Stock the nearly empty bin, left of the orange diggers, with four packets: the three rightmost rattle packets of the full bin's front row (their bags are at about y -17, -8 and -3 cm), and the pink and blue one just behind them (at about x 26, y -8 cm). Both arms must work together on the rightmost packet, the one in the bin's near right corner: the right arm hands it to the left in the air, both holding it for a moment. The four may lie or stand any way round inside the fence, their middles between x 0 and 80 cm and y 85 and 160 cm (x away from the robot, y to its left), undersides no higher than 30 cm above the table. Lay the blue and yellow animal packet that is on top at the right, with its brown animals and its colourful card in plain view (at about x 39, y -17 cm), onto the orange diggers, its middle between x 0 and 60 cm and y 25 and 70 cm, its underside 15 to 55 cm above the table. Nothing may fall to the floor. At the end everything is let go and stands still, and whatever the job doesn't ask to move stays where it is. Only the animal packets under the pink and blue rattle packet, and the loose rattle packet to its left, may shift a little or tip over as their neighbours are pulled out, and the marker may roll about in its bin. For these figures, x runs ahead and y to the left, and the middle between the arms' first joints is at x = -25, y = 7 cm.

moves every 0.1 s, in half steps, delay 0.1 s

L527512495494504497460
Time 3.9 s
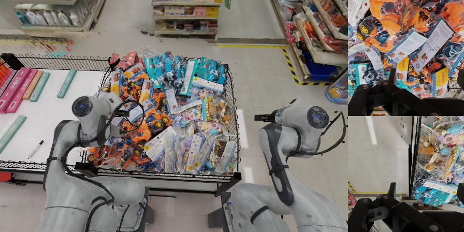C560 R612702360504587549400501507088e585660212 L431706374505589546401499511088e429659224

L556522493491510492460
L582532490488514489460
L598536487484518487460
L605538486482518486473
L603536486482516486482
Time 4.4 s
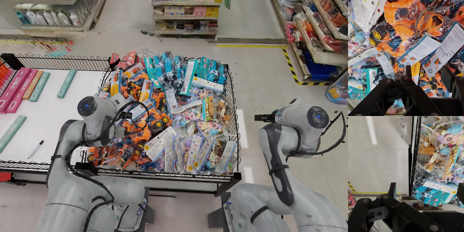C560 R612702360504587549400501507088e585660212 L440711372512590541402505517042e426658226

L602536488482516488495
L603536486482516488500
L600536487482516488500
L600536487482516488500
L600536489484516487500
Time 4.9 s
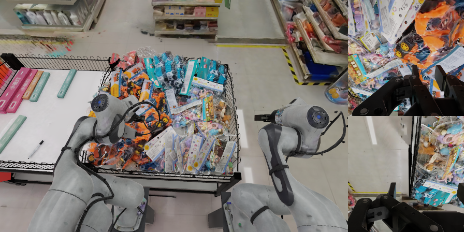C560 R612702360504587549400501507088e585660212 L458718369522593530405514527030e420654232

L602534491484514487500
L601532493484514487500
L603534494484516487500
L601532495486516487500
L602530498486516487500
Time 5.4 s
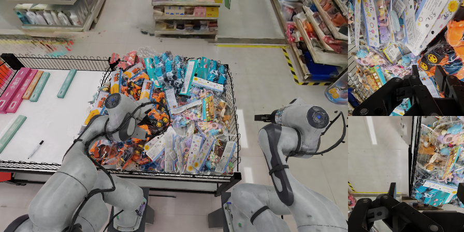C560 R612702360504587549400501507088e585660212 L475725366532593518409525533030e416648242

L602530500486518487500
L600530499486518487500
L600530501484520487500
L602532502484520487500
L600532501486520487500
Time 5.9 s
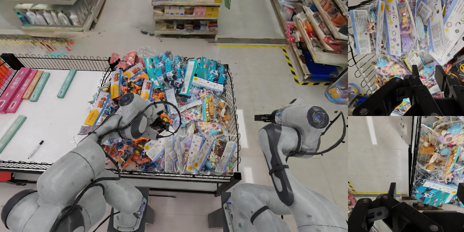C560 R612702360504587549400501507088e585660212 L492732363540591506415535539030e416641255

L599536503486518487500
L600540501486518487500
L595542502486518487500
L593546502488516487500
L593550502490516490500
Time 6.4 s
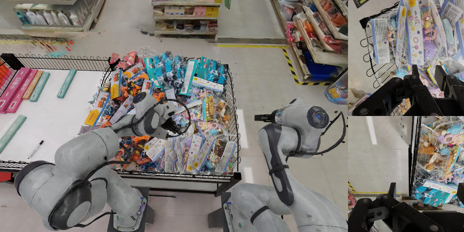C560 R612702360504587549400501507088e585660212 L510740360548587492423547544030e422635273

L591552502490516490500
L587558501490514490500
L585564504492514490500
L580566506491512492500
L577572505493512493500
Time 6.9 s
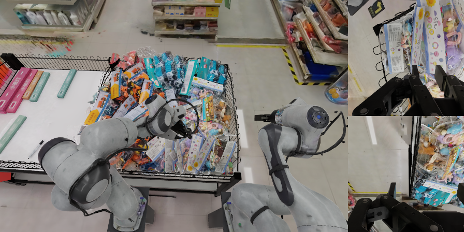C560 R612702360504587549400501507088e585660212 L523750358552583482429554545030e432633286

L575574504493512493500
L571572504495510493500
L554556506497508495500
L546548507499506496500
L540540506501506496500
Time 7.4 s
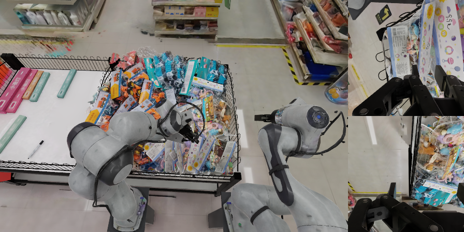C560 R612702360504587549400501507088e585660212 L534762357554580475434559546030e447635297

L536534503501504494500
L533530500501504496500
L528526501
L526522501501504496500
L526520503
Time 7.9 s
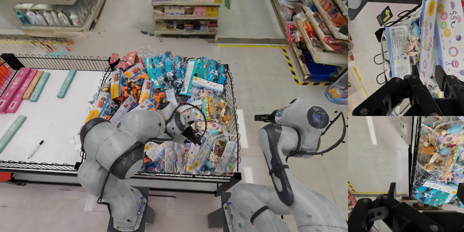C560 R612702360504587549400501507088e585660212 L538769356554579473435560547030e454637302

L524518501
L524518501
L522516500501504496500
L520512502
L518508502
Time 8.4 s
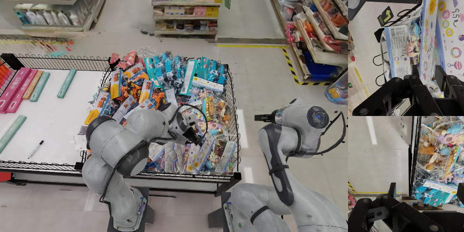C560 R612702360504587549400501507088e585660212 L539772356555579472436561547030e457638304

L516504501
L514500501
L514498501
L513498498
L511500498
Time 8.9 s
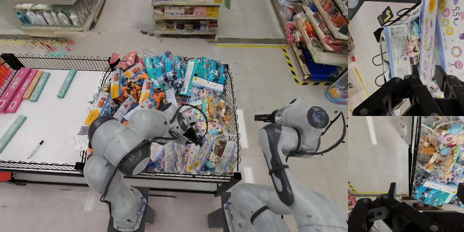C560 R612702360504587549400501507088e585660212 L540772357555579472437561547030e458638305

L509502498
L504502499
hold
hold
hold
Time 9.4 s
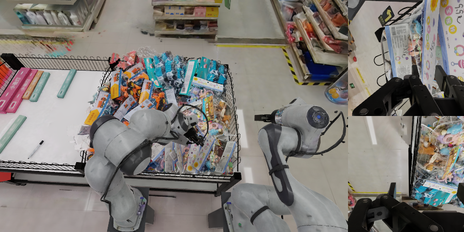C560 R612702360504587549400501507088e585660212 L541773356555578472437561548030e459639305

hold
L502520498
L507544497
L511564494
L513572494
L512560500501498504500
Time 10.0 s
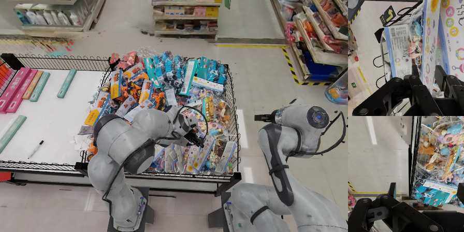C560 R612702360504587549400501507088e585660212 L543777355557577471439563548030e462640307

L513550505503498505500
L513538507503498505500
L511530504
L507524505
L505522505506498503500
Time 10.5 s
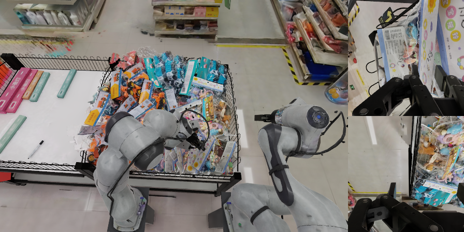C560 R612702360504587549400501507088e585660212 L546786354556577470438563547030e469644311

L506520503506498503500
L506520503506498503500
L506520501
L506520503
L501516504
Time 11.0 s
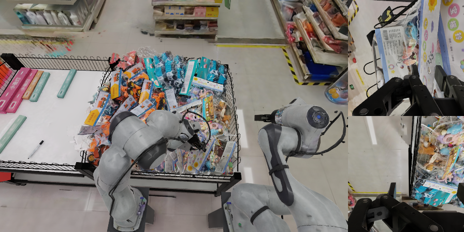C560 R612702360504587549400501507088e585660212 L547789353556577471438563547030e471646312

L499512504
L497508506
L497504506
L497504506
L497504506
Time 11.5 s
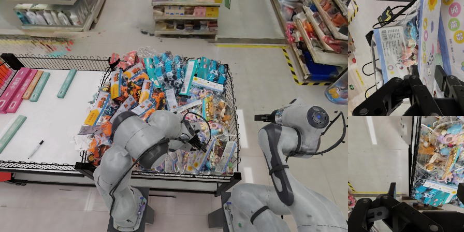C560 R612702360504587549400501507088e585660212 L548790353556578471438563547030e472646312

L497502504
hold
hold
hold
hold
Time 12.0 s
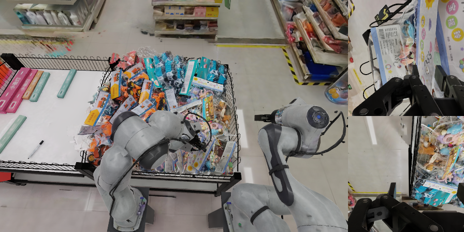C560 R612702360504587549400501507088e585660212 L548790354555579472437561548030e472646312

hold
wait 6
L498500498498500500470
L498500498498500500470
L498498500498500500470
L500498500500500500486
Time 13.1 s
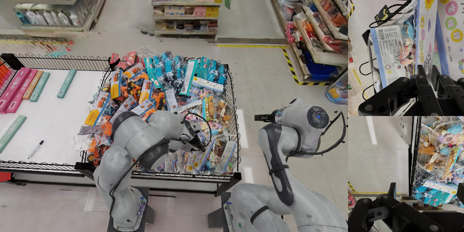C560 R612702360504587549400501507088e585660212 L547790354555579472437561548010e472646312

L500498500500500500494
L500498500500500500495
L500498500500500500495
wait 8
L500486498496502491495
L501472496491502484495
L501458494486504477495
L499448496485504471495
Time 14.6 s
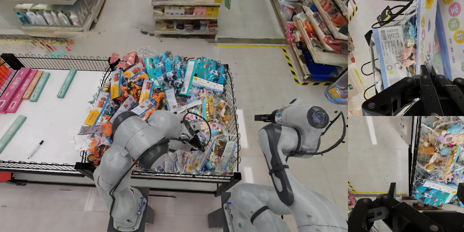C560 R612702360504587549400501507088e585660212 L548789353556577470438563546005e472646312

L498424498487504473496
L498402498492502476496
L499374496497502483497
L498352489498504487498
L497336485500504492498
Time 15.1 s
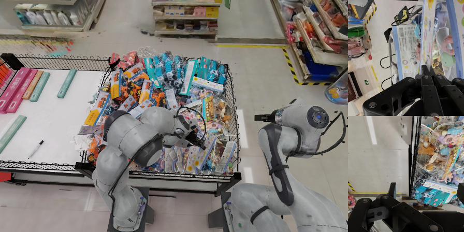C560 R612702360504587549400501507088e585660212 L548779353564568465445572542002e466643311

L493328484500502492498
L489330484499500494498
L482336486499500494498
L473342491499496496498
L464350495499494496498
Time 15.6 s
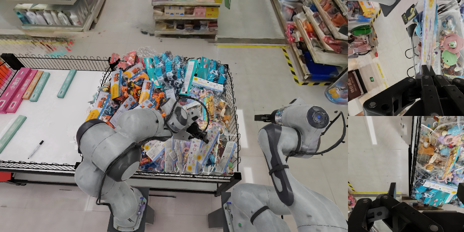C560 R612702360504587549400501507088e585660212 L549752353566567466447573542002e450635299

L455356501498490498499
L448360504498488498499
L441364509498486498499
L436366512500484498499
L432368513500482500499
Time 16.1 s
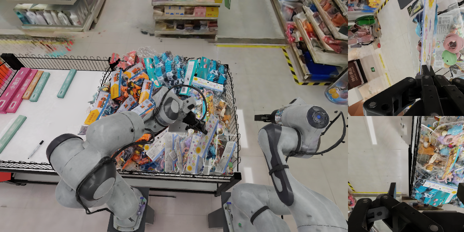C560 R612702360504587549400501507088e585660212 L542724356570566472444574536001e433633285

L430370515500480500499
L448406506500486500499
L465444499500494500499
L481478494
L489496494
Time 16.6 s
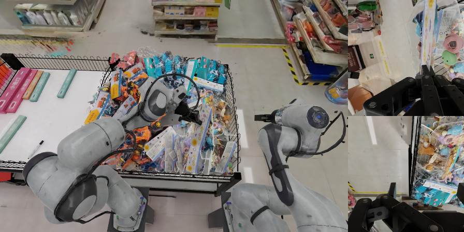C560 R612702360504587549400501507088e585660212 L534708358573565479441575530001e424634275

L492500498
L492496498
L494494501
L495492503
L497490504
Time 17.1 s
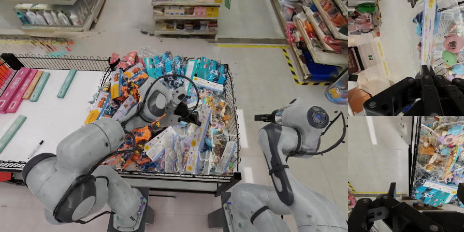C560 R612702360504587549400501507088e585660212 L533709357572566478440574531001e423634274

L499490504
L500492502
hold
hold
hold
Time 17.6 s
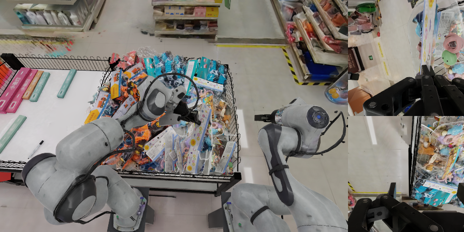C560 R612702360504587549400501507088e585660212 L533708358572566478441574531001e423635274

hold
R500500500500500500486 L472496507500490498499
R500500500500500500486 L444490515500480498499
R500500500500500500486 L421484519500474498499
L405482518502470498499
L401482515504468499499
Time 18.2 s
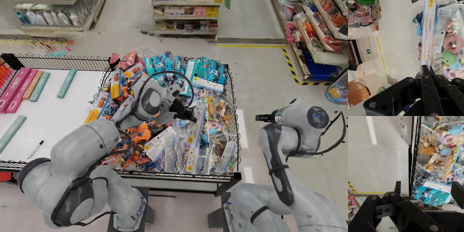C560 R612702360504587549400501507074e585660212 L526706361573566483438575525001e421636270

L404484512504468499499
L406486512504468499499
L407488516504466499499
L409490519504466499499
R495526513494502501500 L408488521504466499499
